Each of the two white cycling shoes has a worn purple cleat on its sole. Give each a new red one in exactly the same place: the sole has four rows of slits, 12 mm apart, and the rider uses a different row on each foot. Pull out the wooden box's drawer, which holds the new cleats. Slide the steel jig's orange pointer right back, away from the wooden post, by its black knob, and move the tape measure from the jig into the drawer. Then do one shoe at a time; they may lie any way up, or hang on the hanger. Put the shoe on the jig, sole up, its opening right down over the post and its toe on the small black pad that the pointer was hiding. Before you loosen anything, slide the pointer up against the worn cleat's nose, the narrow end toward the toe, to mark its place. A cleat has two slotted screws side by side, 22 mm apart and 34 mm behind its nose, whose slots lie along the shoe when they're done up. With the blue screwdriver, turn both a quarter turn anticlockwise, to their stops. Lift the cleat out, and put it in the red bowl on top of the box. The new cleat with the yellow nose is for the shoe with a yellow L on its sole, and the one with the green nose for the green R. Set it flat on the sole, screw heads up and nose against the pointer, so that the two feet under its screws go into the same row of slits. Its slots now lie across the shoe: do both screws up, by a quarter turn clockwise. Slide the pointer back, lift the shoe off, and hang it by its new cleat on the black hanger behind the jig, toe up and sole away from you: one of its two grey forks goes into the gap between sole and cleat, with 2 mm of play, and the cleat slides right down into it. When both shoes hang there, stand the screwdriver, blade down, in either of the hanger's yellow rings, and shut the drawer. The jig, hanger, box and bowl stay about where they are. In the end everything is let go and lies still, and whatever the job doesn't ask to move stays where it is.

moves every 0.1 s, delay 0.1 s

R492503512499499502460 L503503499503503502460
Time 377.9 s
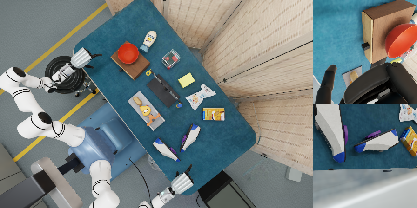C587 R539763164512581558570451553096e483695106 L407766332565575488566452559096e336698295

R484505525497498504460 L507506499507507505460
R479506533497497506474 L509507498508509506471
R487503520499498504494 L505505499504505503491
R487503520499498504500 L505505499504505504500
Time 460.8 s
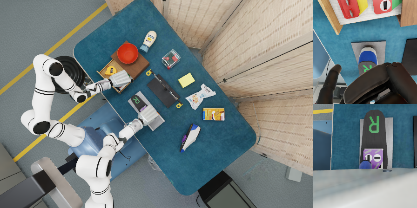C587 R483764249464592518576517563021e449653205 L451774294521587455585507552083e393674301

R505499498503500508490
R509499496503501508490
R508499497503500508490
R506499498502500506490
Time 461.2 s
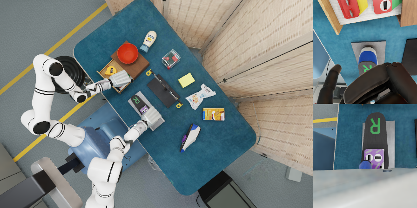C587 R485764248454586522574523563021e459652202 L451774294521587455585507552083e393674301

R504499499
hold
hold
R500498501
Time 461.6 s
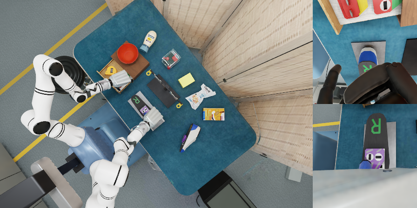C587 R486764248451584522573525564021e462651200 L451774294521587455585507552083e393674301

R500498501
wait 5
R495500505498500492490
R490500511496501484490
R484501511494500481490
R485501507494499481490
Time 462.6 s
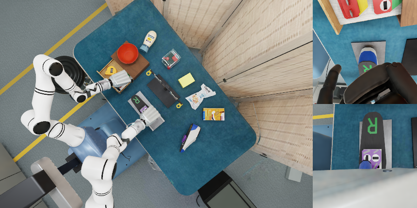C587 R484764250464591519577517562021e451653205 L451774294521587455585507552083e393674301

R491501504497499489490
R492502504498500491490
R494501502497501490490
R489502504497500490490
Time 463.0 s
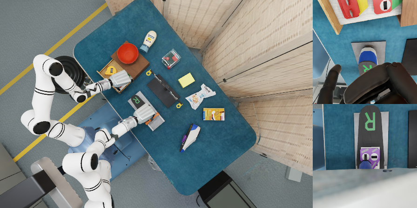C587 R480764252481597513579507561021e433658209 L451774294521587455585507552083e393674301

R493501503498500493490
R496502502499500497490e499506503
R500503501e506503503
R501504500
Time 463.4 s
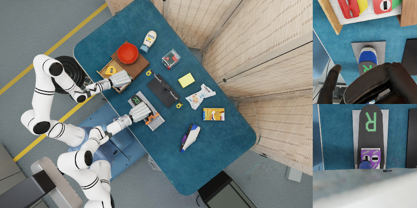C587 R478764253489599510579502562021e428662209 L451774294521587455585507552083e393674301

R501505500
R500506500
R500506500
R500504500
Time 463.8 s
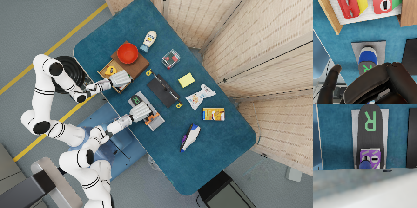C587 R478766253489599511579502561021e428663210 L451774294521587455585507552083e393674301

R500502499
hold
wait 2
R500501500500492500490
R500501499500483500490
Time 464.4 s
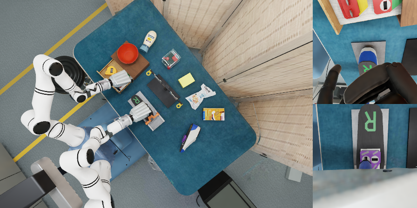C587 R478766253489599511578502563021e429664210 L451774294521587455585507552083e393674301

R501501496498480499490
R501501495498480499490
R501501495498480499490
R502501495498480499490e534500503
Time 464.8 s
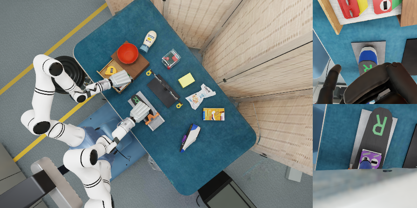C587 R477766254486599508557501582021e434663211 L451774294521587455585507552083e393674301

R502501496499480500490e538502503
R503501496500481501490
R502501496499480500490
R502501496499481500490
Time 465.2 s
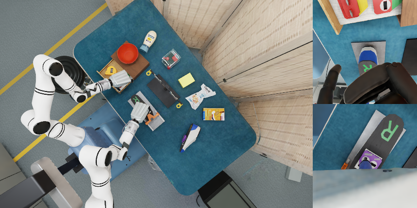C587 R477766253485599503530501595021e447664211 L451774294521587455585507552083e393674301

R503501496499481500490
R503501496499481500490
R503501497500481500490
R503501497500481500490
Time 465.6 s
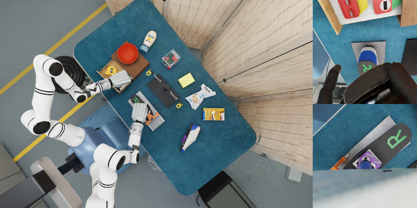C587 R477766253485599499502502600021e459665209 L451774294521587455585507552083e393674301

R503501497499480499490
R503501498499480499490
R504501498500480499490e524503490
R504501498500480499490e522505490
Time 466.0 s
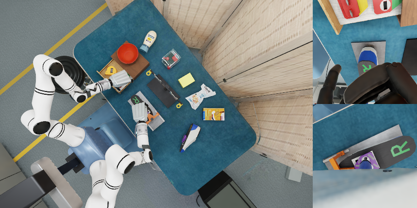C587 R476766253486599494473502596021e468666206 L451774294521587455585507552083e393674301

R504501498499481500490
R504501498499480499490
R504501498500479498490
R503501499500479498490
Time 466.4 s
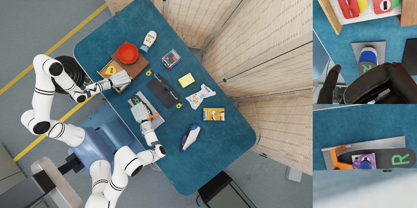C587 R477766252487599490447502585021e475670203 L451774294521587455585507552083e393674301

R503501499500480499490
R503501499501480499490
R503502500501488499490
R502502500500496499490
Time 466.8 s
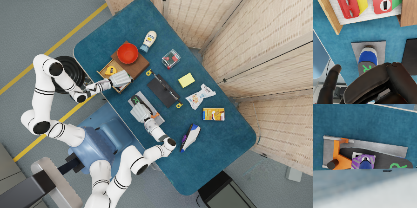C587 R477766252491599488426502568021e479676202 L451774294521587455585507552083e393674301

hold
hold
hold
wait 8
R501500499500504500490 L509502488498499499478
